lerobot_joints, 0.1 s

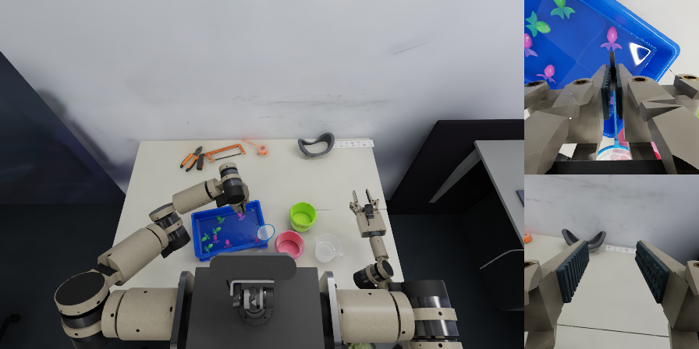R joints 93 -75 51 119 -42 -53 -135, 455 -388 215, 98 4 -20, 6 -99 13, 43. L joints -147 -116 153 -65 -42 105 -119, 412 76 152, 2 -7 -100, 71 -70 6, 4. Camera -91 -26 1241, 52 2 -85, 1 -100 -2
{"right_j1.pos": 92.6, "right_j2.pos": -75.2, "right_j3.pos": 51.0, "right_j4.pos": 118.9, "right_j5.pos": -42.2, "right_j6.pos": -53.1, "right_j7.pos": -134.9, "right_grip.pos": 56, "left_j1.pos": -147.1, "left_j2.pos": -115.9, "left_j3.pos": 152.8, "left_j4.pos": -64.6, "left_j5.pos": -42.3, "left_j6.pos": 105.3, "left_j7.pos": -119.5, "left_grip.pos": 5}

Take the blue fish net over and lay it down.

{"right_j1.pos": 101.9, "right_j2.pos": -81.6, "right_j3.pos": 45.7, "right_j4.pos": 117.3, "right_j5.pos": -31.7, "right_j6.pos": -62.1, "right_j7.pos": -134.9, "right_grip.pos": 56, "left_j1.pos": -147.1, "left_j2.pos": -115.9, "left_j3.pos": 152.8, "left_j4.pos": -64.6, "left_j5.pos": -42.3, "left_j6.pos": 105.3, "left_j7.pos": -119.5, "left_grip.pos": 2}
